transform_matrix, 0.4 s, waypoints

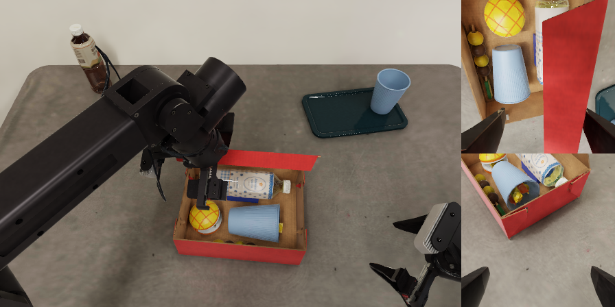R 195 -255 174, 46 54 -71, 77 -64 1, 87. L 309 20 239, 27 -23 -94, 95 -9 29, 64. Camera 1 -4 718, 57 2 -82, 1 -100 -1
right matrix: 0.451 0.766 0.457 0.195 0.546 -0.642 0.538 -0.255 0.706 0.007 -0.709 0.174; gripper: 0.087
left matrix: 0.152 0.952 0.266 0.309 0.968 -0.089 -0.234 0.020 -0.199 0.293 -0.935 0.239; gripper: 0.064

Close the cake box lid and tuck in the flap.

right matrix: 0.453 0.766 0.456 0.195 0.546 -0.643 0.538 -0.255 0.705 0.005 -0.709 0.174; gripper: 0.088
left matrix: 0.133 0.972 0.193 0.260 0.970 -0.088 -0.225 0.024 -0.201 0.217 -0.955 0.184; gripper: 0.046
